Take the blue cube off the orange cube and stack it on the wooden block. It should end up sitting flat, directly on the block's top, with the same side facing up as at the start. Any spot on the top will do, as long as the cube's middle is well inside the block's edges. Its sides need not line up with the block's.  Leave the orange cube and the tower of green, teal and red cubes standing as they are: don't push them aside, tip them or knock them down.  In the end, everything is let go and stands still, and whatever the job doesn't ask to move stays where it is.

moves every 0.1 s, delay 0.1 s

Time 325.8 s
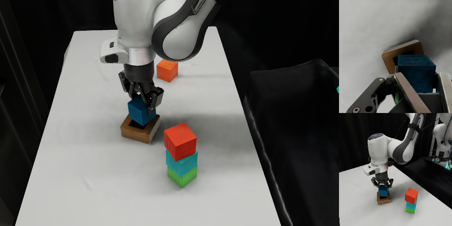C544 R478658414501600500576499435047e571520417

R497498500
hold
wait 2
R501505501
R501508501
R501511501
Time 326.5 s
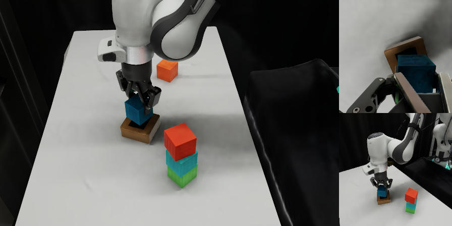C544 R477658414500600500576500435047e570520417

R501511500
R501512500
R501511500
R500508501
R500506501
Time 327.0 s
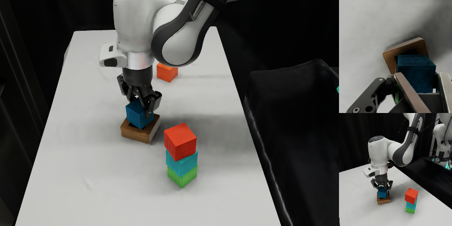C544 R478662414500600500576500435047e569521417

R500505501
R499503501
R499502501
hold
hold
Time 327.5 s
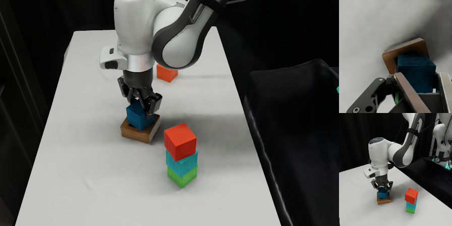C544 R478663414500600500576500435047e568522417

R499501501500500500527
R499501500500500500527
R500501500500500500527
R500501500500500500520
R500500500500500500507
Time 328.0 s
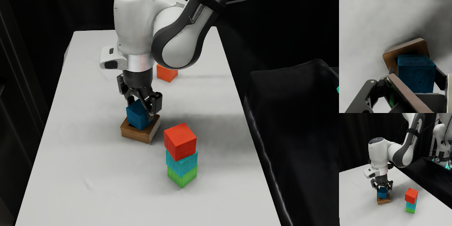C544 R478663414500600500576500435074e568522417

hold
hold
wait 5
R500491500500500500510
R500482500500500500510
R501464500500500499510
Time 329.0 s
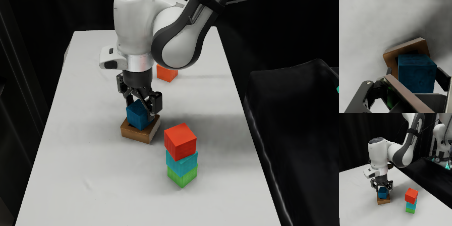C544 R477663414499600500576501435084e569521417

R504447500
R506437500
R508433499
R511450499
R512470498
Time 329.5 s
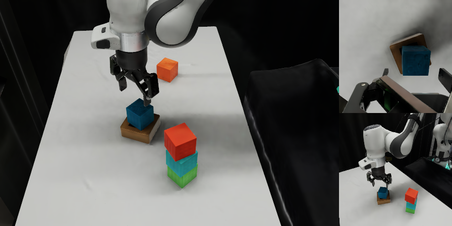C544 R475644415499600501576501435084e574516417

R512487498
R512497497
R512500497
R510498497
R507496497
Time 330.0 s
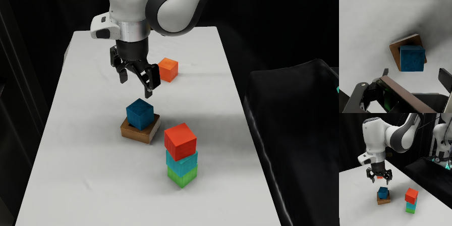C544 R476643415500600501576500435084e577514416

R504494498
R503494499
R502496500
hold
hold
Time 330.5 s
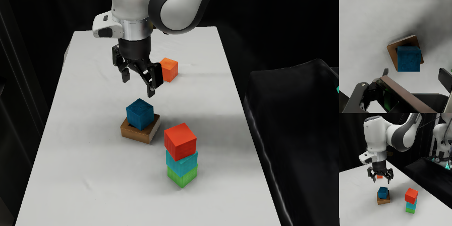C544 R478641414500600501576500435084e579513416

R499502500
R498502500
R498501500
R498501500
R498501500
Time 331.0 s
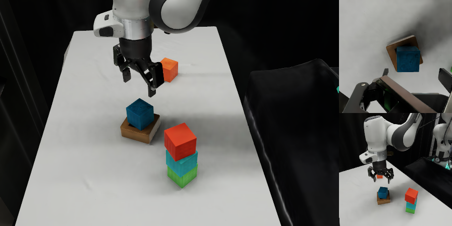C544 R478642414501600500576500434084e579513417

R498501500
R498501500
R498501500
R498501500
R498501500
R498501500
R498501500
R498501500
R498501500
R498501500
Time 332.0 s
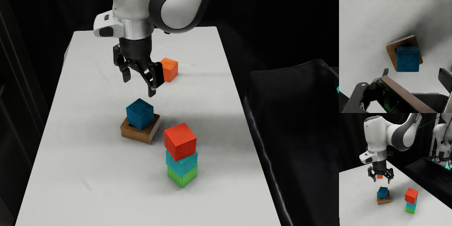C544 R478642414501600500576499435084e579513417

R498501500
R498501500
R498501500
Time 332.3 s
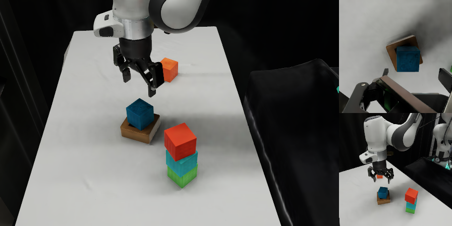C544 R478642414501600500576499435084e579513417

done
